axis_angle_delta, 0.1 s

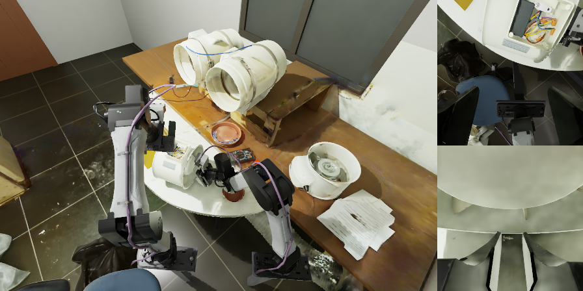R 345 148 -14, 26 87 -41, 95 -30 -3, 26. L 274 254 281, 46 0 -89, 2 -100 2, 87. Camera -120 34 827, 62 2 -78, 6 -100 2

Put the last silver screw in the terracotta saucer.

right position: -0.2 0.5 -0.5; rotation: -0.10 0.02 0.99 1.0; gripper: 2.8
left position: 0.0 0.0 0.0; rotation: 0.01 -0.09 -1.00 0.1; gripper: 8.7
